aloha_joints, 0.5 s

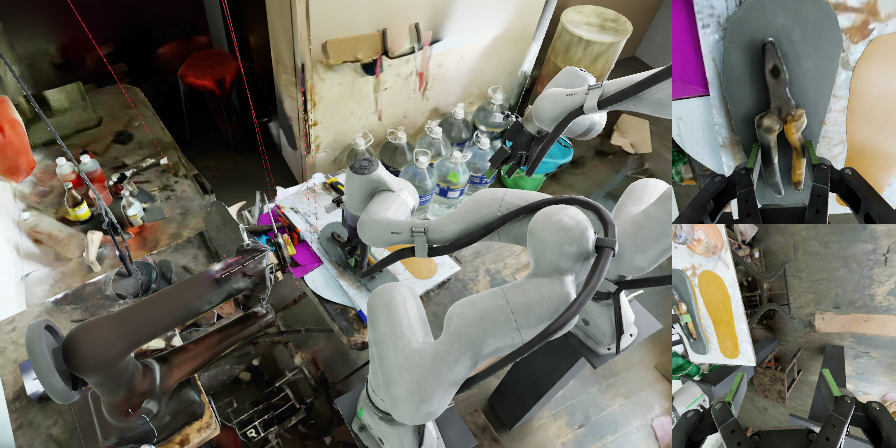R joints 27 -27 -36 -162 14 139 -14, 364 -270 180, 5 41 -91, 0 -91 -41, 90. L joints 70 -68 -98 -144 -81 111 22, 390 160 46, -4 1 -100, 19 -98 -2, 56. Camera -266 591 1173, 55 -30 -78, -47 -88 1
[1.224, -1.178, -1.715, -2.517, -1.412, 1.944, 0.378, 0.62, 0.473, -0.474, -0.629, -2.821, 0.238, 2.430, -0.240, 0.99]

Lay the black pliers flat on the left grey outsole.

[1.231, -1.176, -1.710, -2.525, -1.444, 1.959, 0.435, 0.44, 0.473, -0.474, -0.629, -2.821, 0.238, 2.430, -0.240, 1.00]
